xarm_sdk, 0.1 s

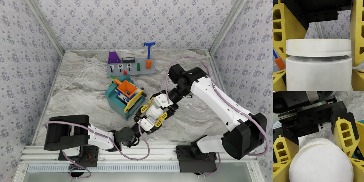R 155 -91 218, -31 66 -69, 84 53 13, 62. L 153 -81 188, 72 -70 4, -67 -70 -24, 69. Camera -112 -3 855, 50 1 -86, 0 -100 -1
right.set_servo_cartesian([155.2, -90.7, 218.5, 169.3, -45.5, 130.0])
right.set_gripper_position(568)
left.set_servo_cartesian([153.5, -80.7, 188.4, -81.1, -76.1, -142.8])
left.set_gripper_position(635)

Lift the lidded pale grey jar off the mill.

right.set_servo_cartesian([155.2, -90.6, 218.6, 169.3, -45.5, 130.0])
right.set_gripper_position(186)
left.set_servo_cartesian([153.5, -80.7, 188.6, -80.4, -76.0, -143.5])
left.set_gripper_position(558)
